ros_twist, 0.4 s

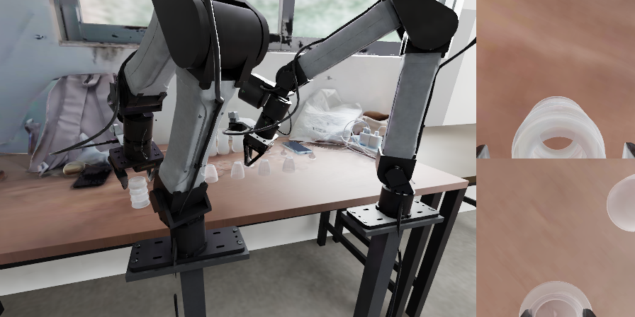R 229 45 91, 27 32 -91, 77 -64 0, 22. L 212 344 72, 38 20 -91, 47 -88 0, 61. Camera -369 230 324, 91 -23 -34, -24 -97 0

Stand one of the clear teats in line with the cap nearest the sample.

right_twist: {linear: {x: -0.124, y: 0.153, z: -0.114}, angular: {x: -0.01, y: 0.03, z: 0.50}}
right_gripper: {position: 0.012}
left_twist: {linear: {x: 0.000, y: 0.000, z: 0.000}, angular: {x: 0.00, y: 0.00, z: 0.00}}
left_gripper: {position: 0.062}
